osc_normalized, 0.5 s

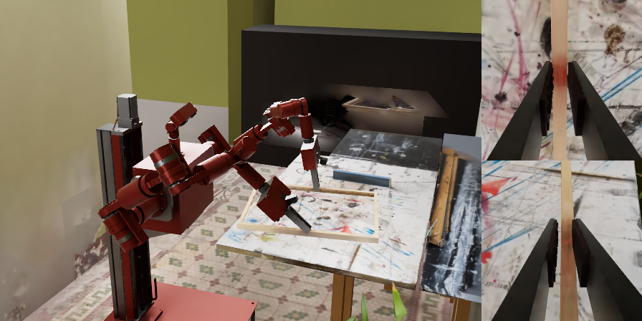R 567 -182 59, 74 9 -67, 12 -99 -1, 11. L 533 149 56, 20 2 -98, 11 -99 1, 11. Base. Head 5 45. Camera 846 -1620 804, -30 89 -34, 95 32 0

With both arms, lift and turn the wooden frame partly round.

[0.159, 0.049, 0.002, -0.005, 0.000, 0.238, 1.00, -0.149, -0.006, 0.001, -0.001, 0.004, 0.240, 1.00, 0.000, 0.000, 0.000, 0.000, 0.000]
